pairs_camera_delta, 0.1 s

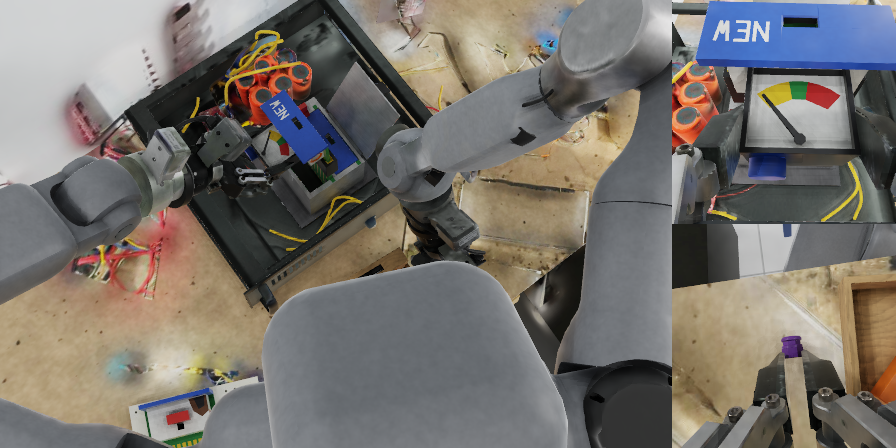R 180 99 1300, 25 59 77, -81 56 -17, 13. L -84 -106 1170, 64 -28 71, 59 77 -23, 60. Camera 1293, 0 -28 -96

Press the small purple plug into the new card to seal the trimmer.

R: position x=-4 y=-17 z=-28 rotation rx=+1.0 ry=+1.1 rz=+4.7 grip=-13 | L: position x=+0 y=+0 z=+0 rotation rx=+0.0 ry=+0.1 rz=-0.1 grip=-41
